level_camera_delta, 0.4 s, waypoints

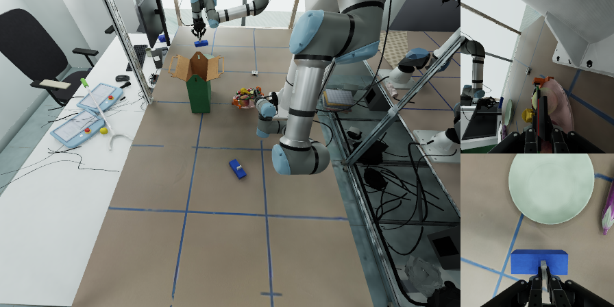R -258 876 1803, -1 100 5, -95 0 -32, 10. L 174 876 1047, -10 45 89, 30 86 -40, 21. Camera 996, 1 83 57, 100 -1 0

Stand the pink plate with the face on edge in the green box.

R500500500500500500490 L480468527500500500491
